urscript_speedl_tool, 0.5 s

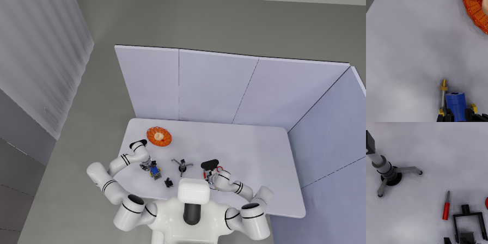R 181 1324 364, -7 97 24, 96 0 28, 18. L -175 1312 440, 5 100 7, 94 -7 32, 25. Camera 1399, 2 86 50, 100 -2 0

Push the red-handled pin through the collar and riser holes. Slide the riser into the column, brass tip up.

speedl(in_tool([0.000, 0.000, 0.000, 0.00, 0.00, 0.00]), a=5) # right
rq_move(179) # right
speedl(in_tool([0.003, -0.013, 0.001, 0.11, 0.00, 0.13]), a=5) # left
rq_move(152) # left
